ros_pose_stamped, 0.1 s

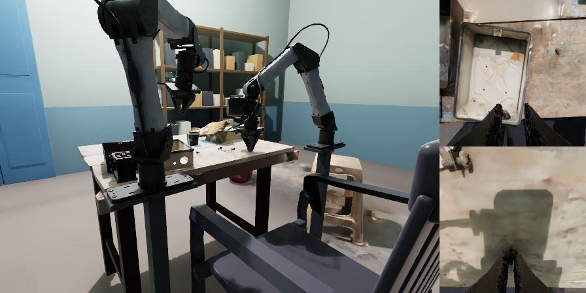R 160 -86 16, -1 -1 -100, 2 -100 1, 8. L 203 215 185, 36 -1 -93, -6 -100 -1, 22. Camera -519 575 245, 78 -58 -23, -59 -81 0
right_pose: {position: {x: 0.1599, y: -0.0865, z: 0.0161}, orientation: {x: 1.000, y: 0.010, z: -0.005, w: 0.005}}
right_gripper: {position: 0.0080}
left_pose: {position: {x: 0.2033, y: 0.2151, z: 0.1851}, orientation: {x: -0.982, y: 0.031, z: -0.185, w: 0.001}}
left_gripper: {position: 0.0220}

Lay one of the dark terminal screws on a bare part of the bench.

right_pose: {position: {x: 0.1596, y: -0.0859, z: 0.0184}, orientation: {x: 1.000, y: 0.007, z: -0.005, w: 0.004}}
right_gripper: {position: 0.0214}
left_pose: {position: {x: 0.2035, y: 0.2152, z: 0.1853}, orientation: {x: -0.982, y: 0.031, z: -0.186, w: 0.001}}
left_gripper: {position: 0.0209}
